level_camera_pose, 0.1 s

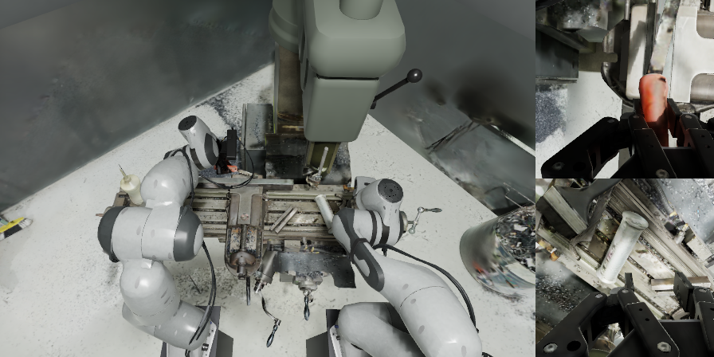R 291 1001 447, -9 97 23, -75 9 -66, 43. L -162 1062 686, 28 95 10, 2 10 -100, 26. Camera 1263, 0 86 51, 100 -1 0
R573750362491597523425509434043 L460766422528595510502510400026

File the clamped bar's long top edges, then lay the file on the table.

R573750362491597523425509434044 L452766421527596503511500401000
